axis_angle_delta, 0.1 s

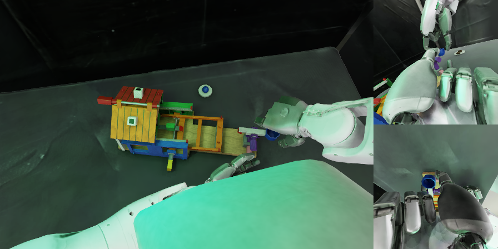R 406 -222 104, 12 -20 -97, -89 -45 -2, 46, tips -51 -67 200, -48 -123 201, -25 -78 97, -5 -81 92, 14 -86 82. L 343 -148 102, 30 -87 38, -14 -44 -89, 38, tips -49 71 197, -48 118 197, -27 76 99, -5 78 94, 13 84 84. Camera 159 60 799, 41 -7 -91, -17 -98 0

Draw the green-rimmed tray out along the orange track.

right position: 0.0 0.0 0.0; rotation: 0.95 -0.10 0.28 0.1; gripper: 4.8; thumb: 0.0 0.0 0.0; index: 0.0 0.1 0.0; middle: 0.0 0.0 0.0
left position: 0.1 0.0 1.1; gripper: 4.0; thumb: 0.0 0.0 0.0; index: 0.0 -0.1 0.0; little: 0.0 0.0 0.0
